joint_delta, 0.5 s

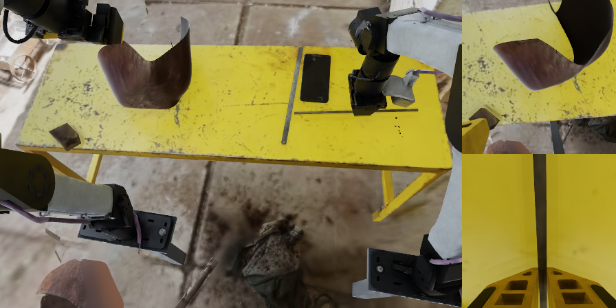R joints 21 119 86 -59 0 102, 355 -173 25, -2 -1 -100, -99 -15 2, 6. L joints 12 78 97 -84 5 11, 275 355 294, 44 1 -90, 0 -100 -1, 94. Camera -108 -14 699, 41 16 -90, 18 -98 -9

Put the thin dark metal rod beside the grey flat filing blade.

R513478528453498517494
